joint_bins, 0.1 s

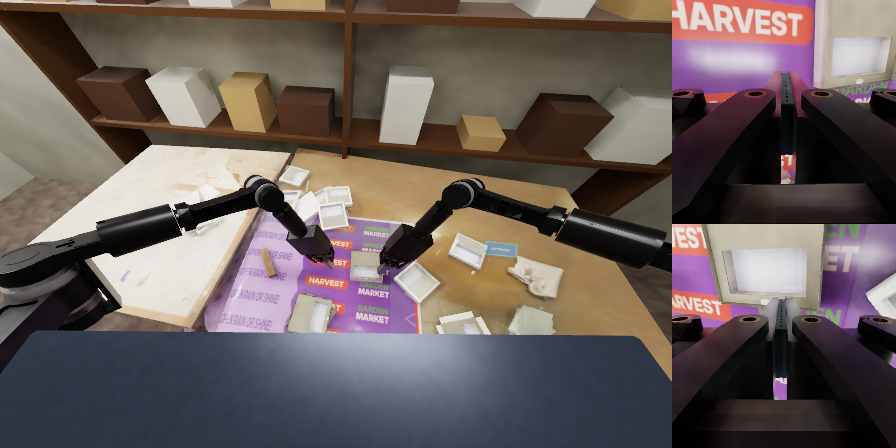R joints -21 52 -79 95 64 42, 457 -148 80, -6 35 -94, -11 -93 -34, 0. L joints 19 74 -66 91 -61 140, 476 20 78, 2 -37 -93, -12 -92 36, 0. Torso joints 324. Base. Camera 110 -2 773, 61 1 -79, 1 -100 0

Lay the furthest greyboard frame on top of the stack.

128 124 130 129 125 118 0 127 139 141 129 130 129 0 128 128 128 128
